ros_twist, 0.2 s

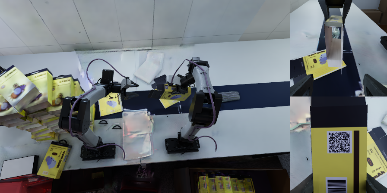R 292 -215 182, 6 54 -84, 100 -9 1, 44. L 296 -1 200, -7 -97 -23, -100 7 1, 59. Camera -145 -22 968, 46 -3 -89, -8 -100 -1

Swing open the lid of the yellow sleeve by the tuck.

right_twist: {linear: {x: 0.013, y: 0.009, z: 0.006}, angular: {x: 0.03, y: 0.00, z: 0.01}}
right_gripper: {position: 0.033}
left_twist: {linear: {x: 0.000, y: 0.000, z: 0.000}, angular: {x: 0.00, y: 0.00, z: 0.00}}
left_gripper: {position: 0.060}
